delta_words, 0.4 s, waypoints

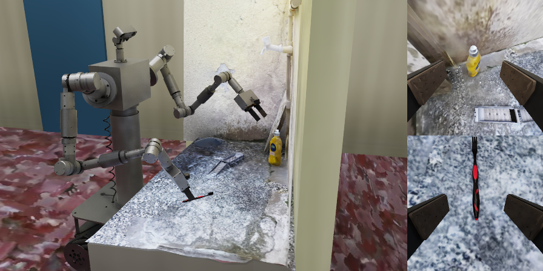R -74 814 1477, 42 88 22, 45 1 -89, 78. L 312 600 1945, 61 68 -40, -54 -1 -84, 78. Camera 859, 0 34 94, 100 0 0

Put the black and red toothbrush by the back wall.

R right 4 down 1 away 1 tipnear 1 ccw 2 tipleft 1 L right 2 away 2 tipaway 0 open 1
